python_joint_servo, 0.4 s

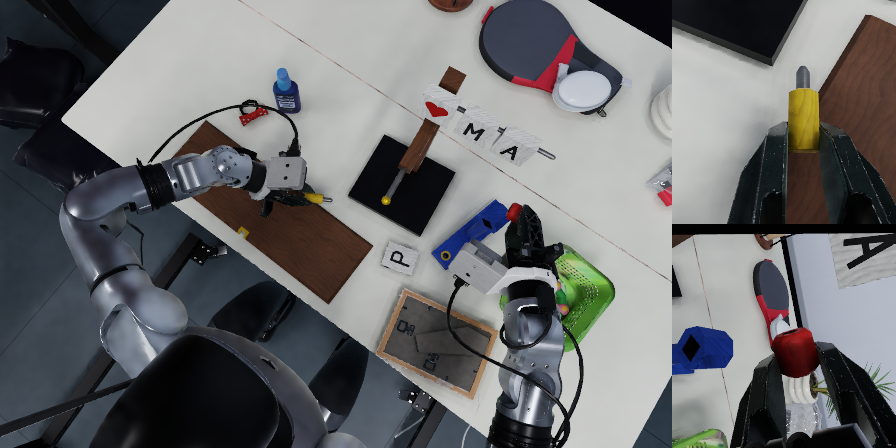R joints -53 -75 31 -4 -6 -4 31, 395 -154 236, 82 44 -36, 36 8 93, 23. L joints -40 75 -51 -5 -53 16 -32, 291 130 43, 36 -66 -66, -87 -49 2, 15. Camera 137 -44 833, 18 13 -98, 59 -81 0
right.servo_j([-0.921, -1.317, 0.537, -0.061, -0.101, -0.065, 0.537])
right.gripper.move(0.023)
left.servo_j([-0.704, 1.315, -0.896, -0.093, -0.925, 0.275, -0.558])
left.gripper.move(0.015)

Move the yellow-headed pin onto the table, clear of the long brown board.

right.servo_j([-0.892, -1.337, 0.628, -0.487, 0.085, 0.385, 0.870])
right.gripper.move(0.000)
left.servo_j([-0.609, 1.274, -0.757, -0.310, -1.418, 0.496, 0.279])
left.gripper.move(0.000)
